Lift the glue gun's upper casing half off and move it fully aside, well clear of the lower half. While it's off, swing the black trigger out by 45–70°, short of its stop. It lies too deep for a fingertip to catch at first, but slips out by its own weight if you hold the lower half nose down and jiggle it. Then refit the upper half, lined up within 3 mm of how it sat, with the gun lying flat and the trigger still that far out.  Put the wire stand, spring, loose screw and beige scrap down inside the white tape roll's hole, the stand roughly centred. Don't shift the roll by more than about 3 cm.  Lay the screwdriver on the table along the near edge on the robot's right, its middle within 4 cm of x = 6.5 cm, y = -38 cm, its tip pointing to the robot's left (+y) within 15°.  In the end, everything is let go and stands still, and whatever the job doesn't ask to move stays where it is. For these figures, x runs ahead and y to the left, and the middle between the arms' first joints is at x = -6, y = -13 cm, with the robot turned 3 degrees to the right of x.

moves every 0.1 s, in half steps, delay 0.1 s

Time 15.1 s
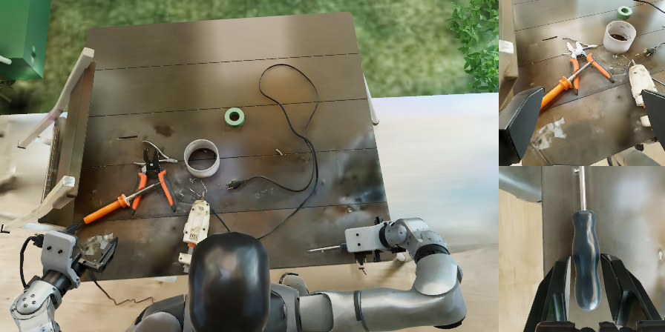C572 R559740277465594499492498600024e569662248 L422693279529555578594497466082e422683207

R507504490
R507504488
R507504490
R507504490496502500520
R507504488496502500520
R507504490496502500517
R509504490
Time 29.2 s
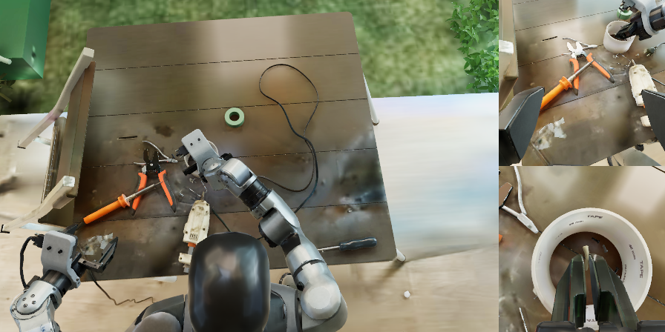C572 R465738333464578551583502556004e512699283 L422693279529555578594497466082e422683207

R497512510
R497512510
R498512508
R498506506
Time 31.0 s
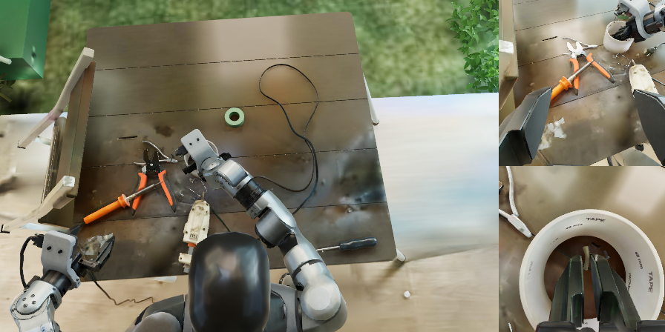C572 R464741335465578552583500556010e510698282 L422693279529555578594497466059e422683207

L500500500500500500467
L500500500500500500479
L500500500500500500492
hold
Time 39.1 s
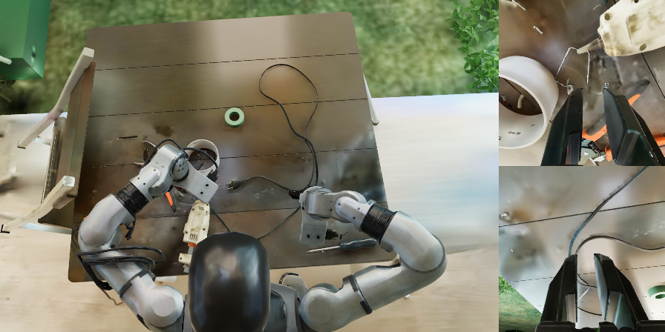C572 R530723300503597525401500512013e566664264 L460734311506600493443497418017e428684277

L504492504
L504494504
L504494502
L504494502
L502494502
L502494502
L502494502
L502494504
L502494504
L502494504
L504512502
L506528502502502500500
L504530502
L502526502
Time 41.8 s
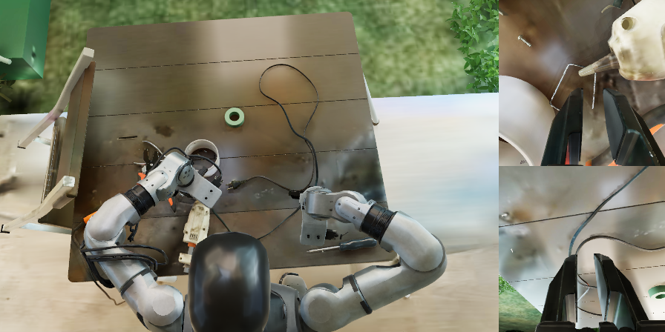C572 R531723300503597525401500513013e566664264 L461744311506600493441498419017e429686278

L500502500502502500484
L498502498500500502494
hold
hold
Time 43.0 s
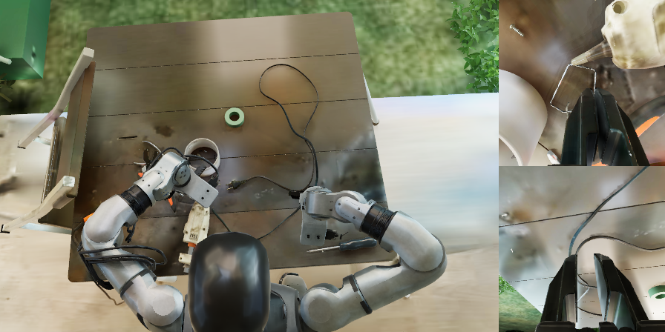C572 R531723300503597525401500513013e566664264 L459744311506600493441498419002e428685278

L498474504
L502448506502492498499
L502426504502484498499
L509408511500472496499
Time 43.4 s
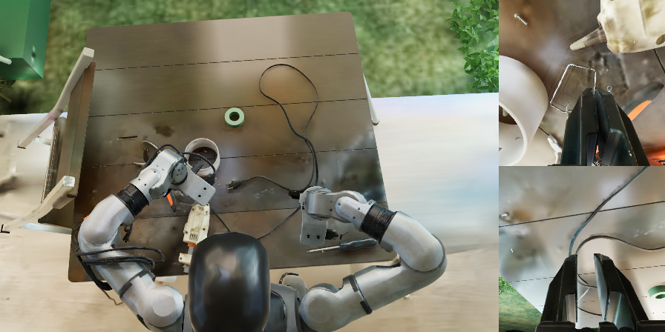C572 R531723300503597525401500513013e566664264 L457739312505600494443498418002e428683277

L513404515500464496499
L526424537500460496499
L531446552498460498499e550466533
L525468547498468498499e549472529
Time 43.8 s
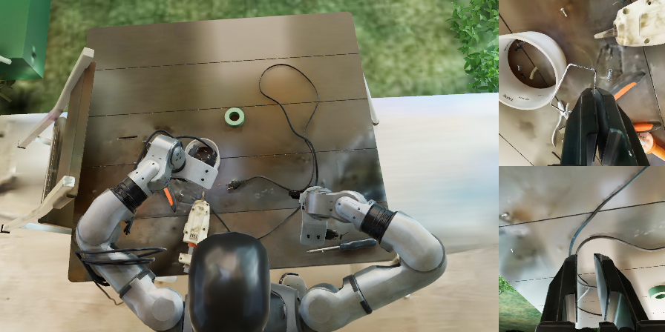C572 R531723300503597525401500513013e566664264 L461724316506600496459499409002e430677278

L514490543498470498499
L510508537498474498499
L516510539502478498499
L510506535502480498499
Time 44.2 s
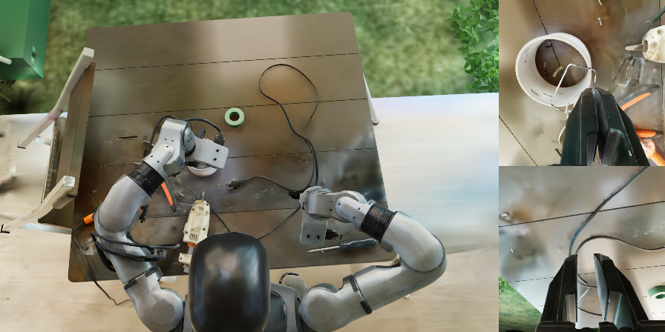C572 R531723300503597525401500513013e566664264 L465723323507600496474498404002e439675284

L507504526502484498499
L503504518502486498499e520492507
L501508512500488498499e516490505
L503510510500490500499
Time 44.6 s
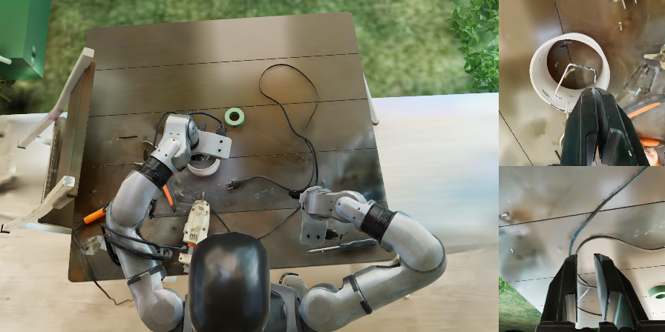C572 R531723300503597525401500513013e566664264 L466725327507600497482499402002e443676286

L503512510500490500499
L503508512502490498499
L501508510502490498499
L500502506502494498499
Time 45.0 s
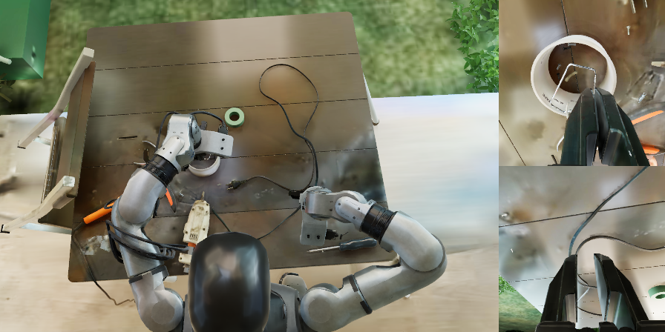C572 R531723300503597525401500513013e566664264 L467728328507600497487498401002e445677286

L500498504
L500496504
L500496502
L502494502
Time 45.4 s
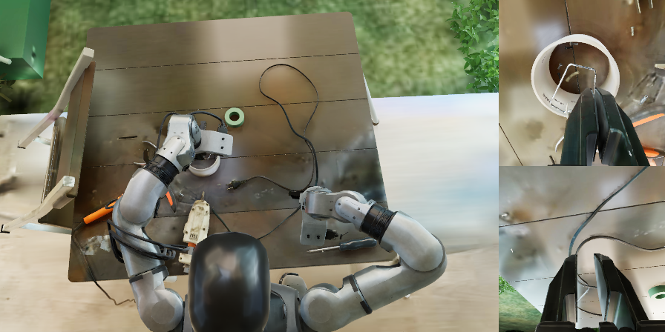C572 R531723300503597525401500513013e566664264 L467728329507600498489498401002e446677287

L502494502
L502494502
L502494502
L502496502
L502494502
L502494502
L502496502
L502494502
L502506506
L504516508
L502532508
L502536508500498498499
L500528506
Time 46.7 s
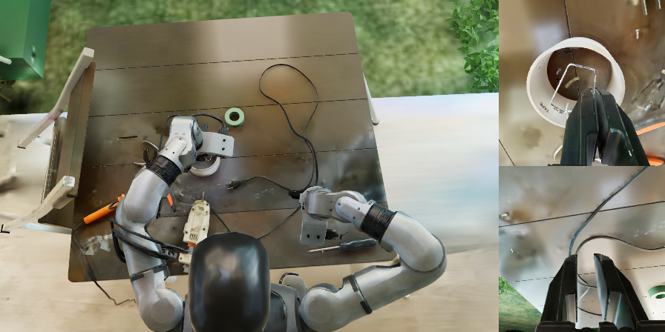C572 R531723300503597525401500513013e566664264 L467733329508600497489498401002e446679287

L500520508
L498518506
L500520506
L500516506
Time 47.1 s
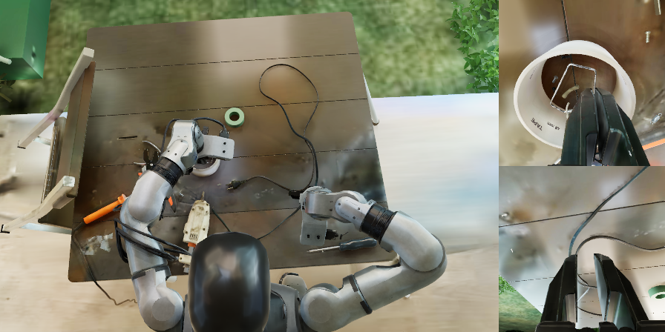C572 R531723300503597525401500513013e566664264 L467738329508600496490497401002e447683288

L500510506
L498510504
L500510504
L500512504
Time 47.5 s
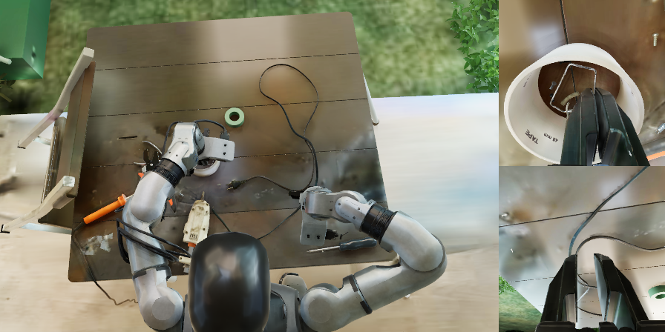C572 R531723300503597525401500513013e566664264 L468741329509600496490497401002e448684288

L500506504
L498500504
L498498504
L498498504
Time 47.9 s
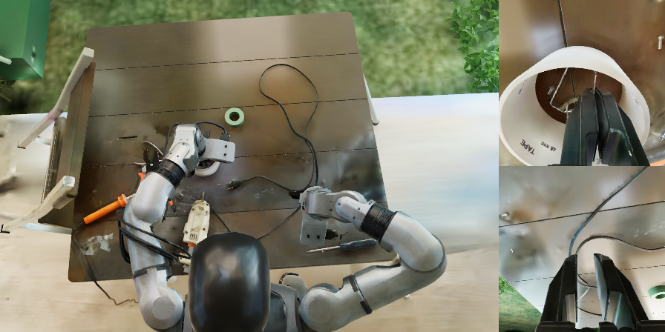C572 R531723300503597525401500513013e566664264 L468743329509600496490497401002e448685288

L498496504
L498496504
L498496504
L498496504
L498496504
L498496504
L498496504
L498496504
L498496504
L500496504
L500496502
L500496502
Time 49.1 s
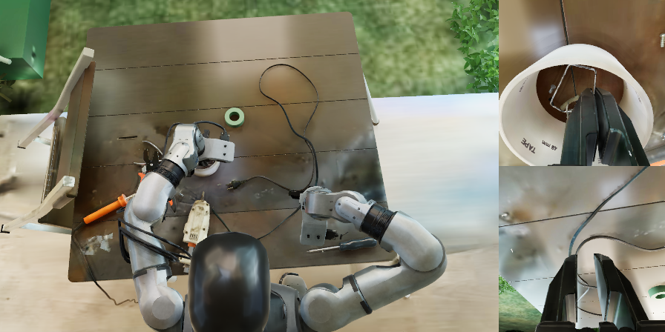C572 R531723300503597525401500513013e566664264 L468743329509600497490497401002e448686288

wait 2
L500496502502500500514
L500496502502500500509
L500498502502500500505
hold
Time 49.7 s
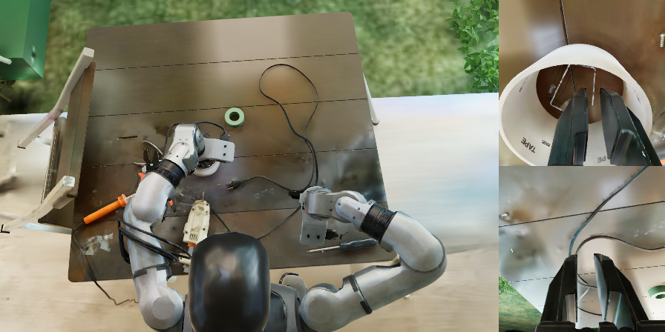C572 R531723300503597525401500513013e566664264 L468743329509600497490498401011e448685288

hold
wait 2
L500482500
L502466498
L507446490498498502500
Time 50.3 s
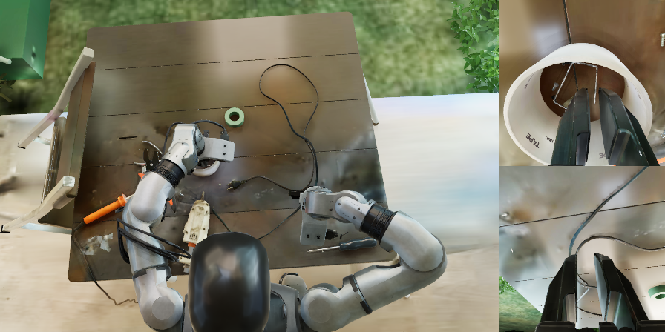C572 R531723300503597525401500513013e566664264 L467741330509600498490499401009e448684288

L513434483498494502500
L522436467498488506500
L531446452496486506500
L533478446496486508500
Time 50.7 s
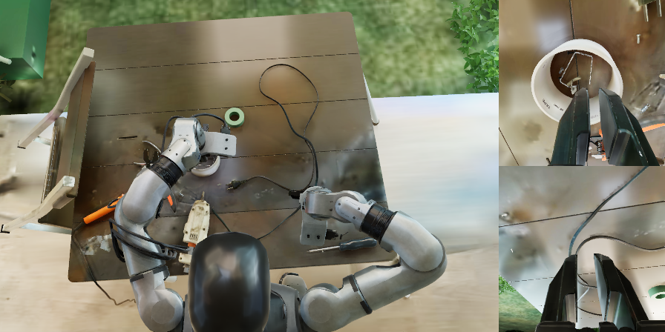C572 R531723300503597525401500513013e566664264 L469729328505600500494501400009e446677287

L529500451496486506500
L524512461498488504500
L521508473500492502500
L517510481
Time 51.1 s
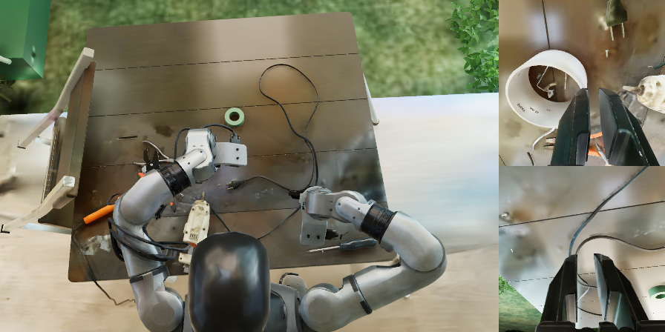C572 R531723300503597525401500513013e566664264 L474728320501600499501499400009e447674287

L515512485498496500500
L513514487
L511516487498496500500
L509516488
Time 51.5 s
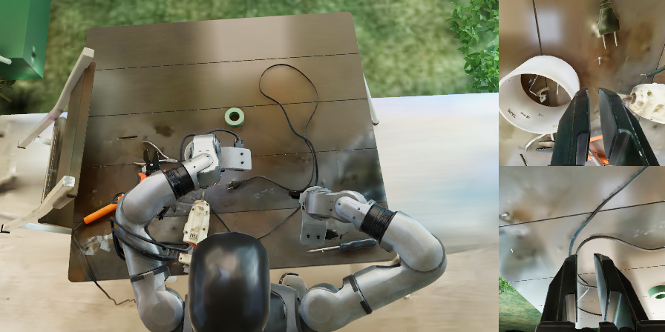C572 R531723300503597525401500513013e566664264 L475730318500600500504500400009e448675287

L511516487498498502500
L509512490
L506508492
L504506496
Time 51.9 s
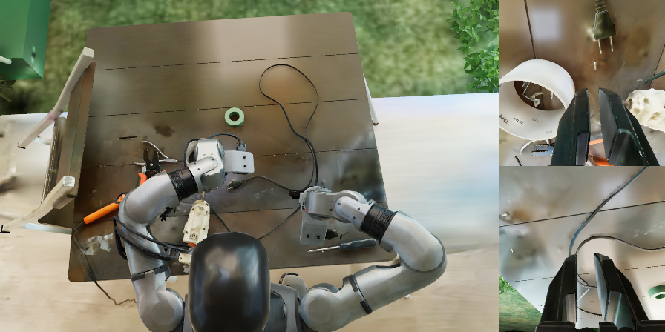C572 R531723300503597525401500513013e566664264 L476732317499600500505500400009e449676287

L504504494
L506504496
L504504496
L504504496
L504504496
L504502496
L504502496
L504502496
L504502496
L504502496
L502504496
hold
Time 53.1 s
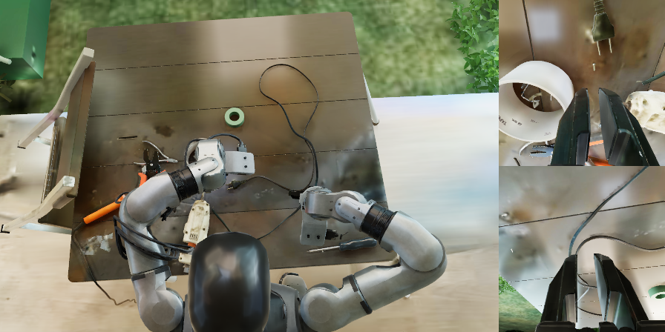C572 R531723300503597525401500513013e566664264 L477732317499600499505499400009e449676287

hold
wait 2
L500514500500492498507
L498526498500484498507
L498536498500480500500
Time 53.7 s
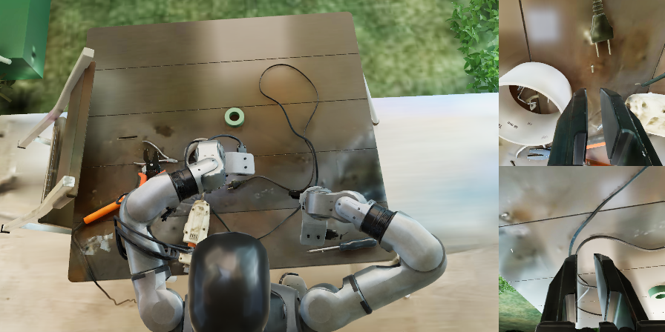C572 R531723300503597525401500513013e566664264 L477734316500600499507499400013e449678288

L500534500500482500500
L500530502500486500500
L500518502502490500500
L500514502
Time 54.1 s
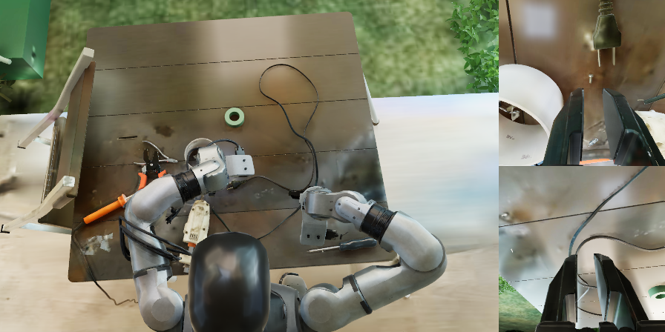C572 R531723300503597525401500513013e566664264 L477740316500600498517498401015e450682288

L500514502
L500516500
L500516502
L502512502
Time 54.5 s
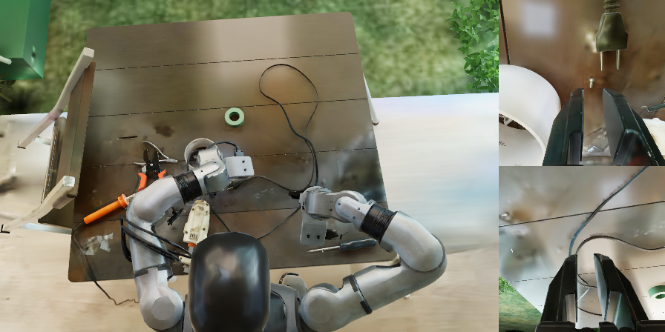C572 R531723300503597525401500513013e566664264 L476743315500600498519498402015e450684288

L502510502
L502510502
L502508502
L502506502
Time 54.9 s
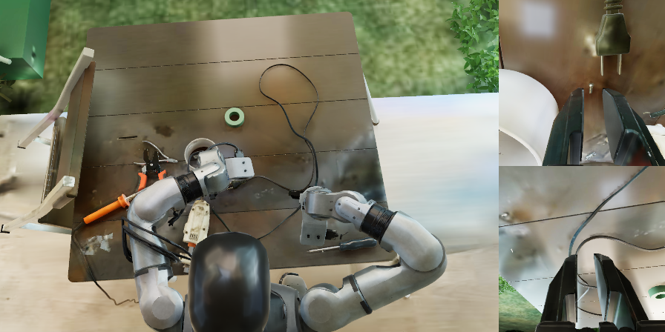C572 R531723300503597525401500513013e566664264 L476744315500600498519498402015e450686288

L500506502
L500506500
L500506500
L500506500
L500506500
L500506500
L500506500
L500506500
L500506500
L500506500
L500506500
L500506500500500500484
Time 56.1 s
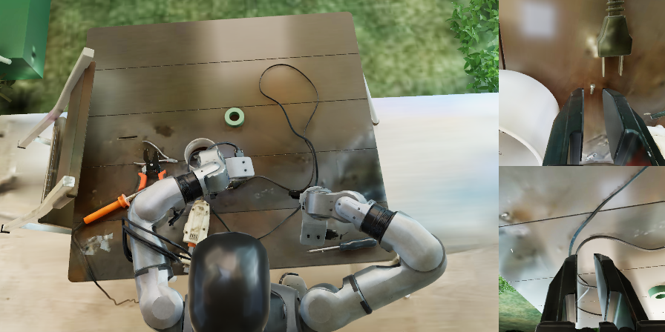C572 R531723300503597525401500513013e566664264 L476744316500600498519498402015e450686288

L500506500500500500484
L500506496498500500495
L498506496
L498506496
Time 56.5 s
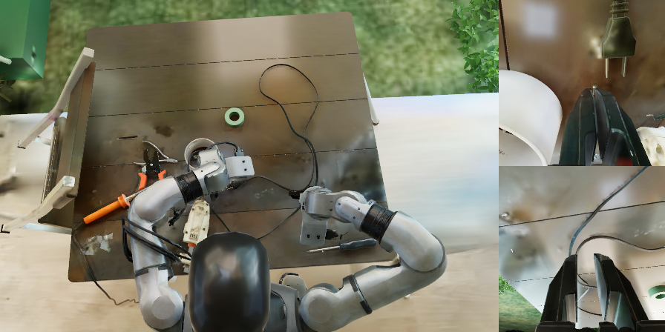C572 R531723300503597525401500513013e566664264 L477744316501600499519499402003e450685288

L498506496
L498486498
L496466500500500502498
L490434507504500502498
L487410513508500502498
L479410523510500503498
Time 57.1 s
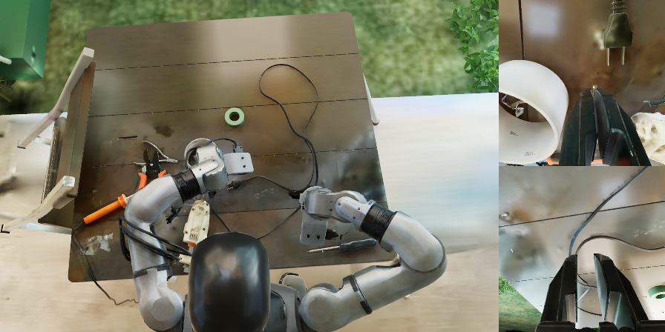C572 R531723300503597525401500513013e566664264 L476737318500600501519501402003e449681288

L472420533510500503498
L466458542512500503498
L461486554514500503498
L465522550514500503498
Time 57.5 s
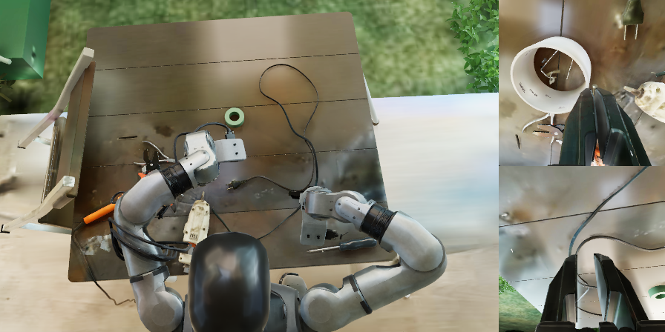C572 R531723300503597525401500513013e566664264 L471727323499600507519507402003e447674287

L472538543512500503498
L478540537512498503498
L489518525510500503498
L493514522508500502498
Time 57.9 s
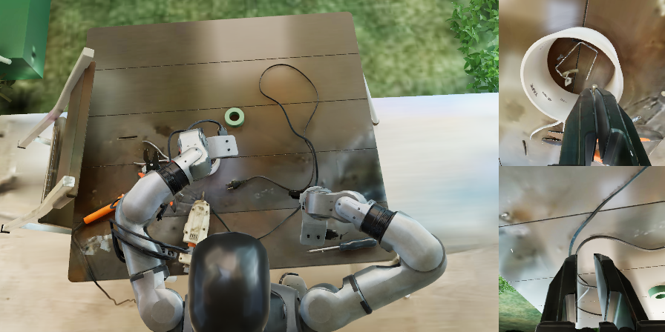C572 R531723300503597525401500513013e566664264 L467734328498599511519511402003e446679287

L495514518506500502498
L493520518
L493514516
L493510516506498500498
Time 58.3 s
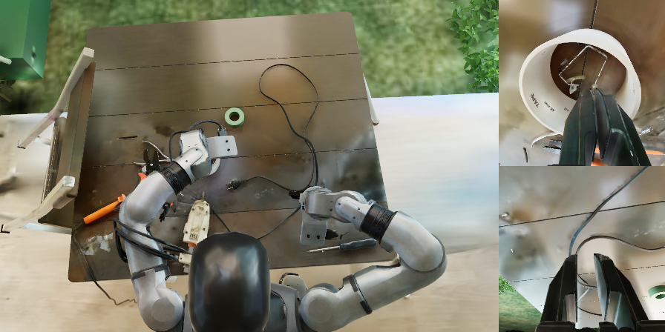C572 R531723300503597525401500513013e566664264 L466738330498599512519512403003e447681287

L493504512
L495504510
L497506510
L497508512
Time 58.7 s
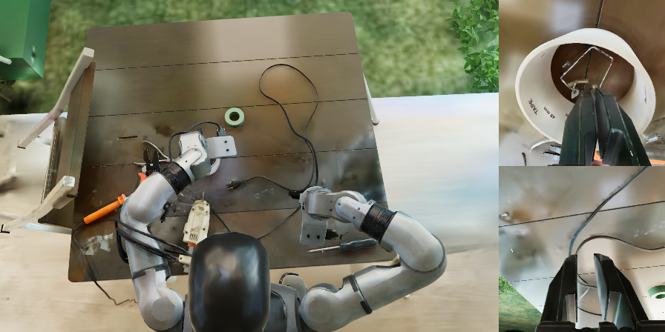C572 R531723300503597525401500513013e566664264 L466740331498599513519513403003e447683288

L497506510
L497498510
L498494508
L498492506
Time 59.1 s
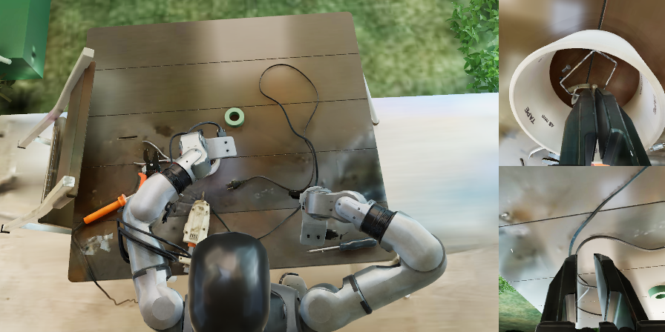C572 R531723300503597525401500513013e566664264 L465742332498599513519514403003e448684288

L498492506
L498494506
L498492506
L498492506
L498494504
L498492504
L498492506
L498492506
L498492506
L498492504
L498494504504500502514
L498494504502500502510
L498494506502500502507
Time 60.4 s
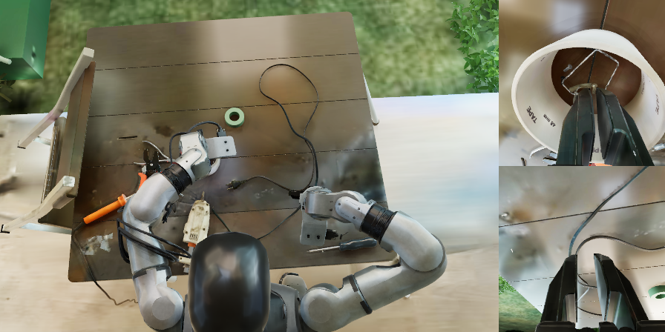C572 R531723300503597525401500513013e566664264 L465742332498599514519514403009e448684288

L498494504
L498494504
L498492504
L498478502
